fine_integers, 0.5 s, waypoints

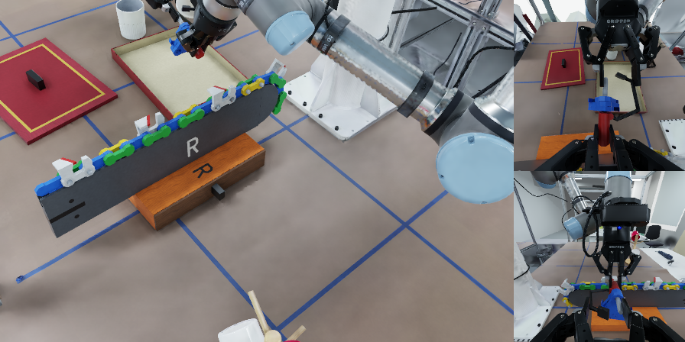R 381 -184 315, 4 89 -45, 100 -4 0, 58. L 414 -106 279, -3 -50 -87, -100 6 0, 21. Camera 936 621 904, -47 -46 -75, -75 66 7
38080,-18400,31520,-15841,-15137,-9757,5779,41393,-10578,27942,18594,-19801,5001,2053

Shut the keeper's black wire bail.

38797,-18963,31718,-14807,-15496,-8443,4770,41393,-10578,27942,18607,-19801,4992,28
